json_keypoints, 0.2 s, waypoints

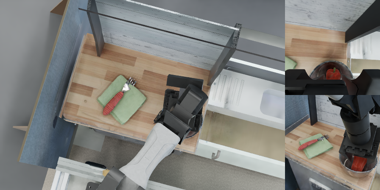R 269 -112 25, 43 -9 -90, 7 -99 13, 53. Camera 58 -47 1422, 17 4 -98, 26 -97 0
{"arm": {"points": [216.8, -101.5, 132.6, 266.2, -76.4, 20.1, 271.2, -148.5, 29.9]}}

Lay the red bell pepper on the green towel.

{"arm": {"points": [215.9, -101.7, 132.0, 267.2, -103.1, 23.0, 268.6, -122.8, 25.8]}}
